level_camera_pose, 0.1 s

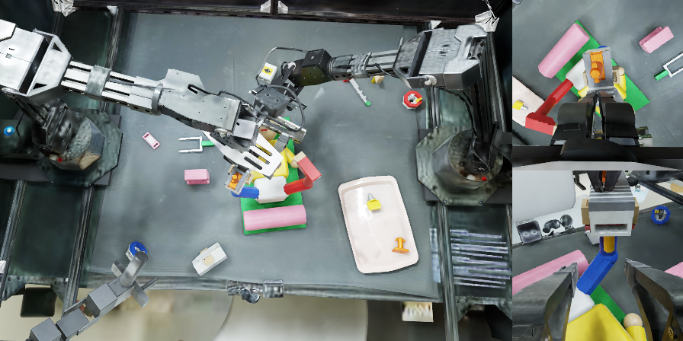R 8 783 244, -43 16 -89, -90 1 44, 40. L -10 715 218, 14 99 2, -80 10 59, 0. Camera 909, 1 96 28, 100 -1 0
R502696311457516411410501544040 L497679305514599502420510559000

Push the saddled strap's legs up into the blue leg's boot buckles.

R508691316454516412411501546051 L496680304510600503420506559000
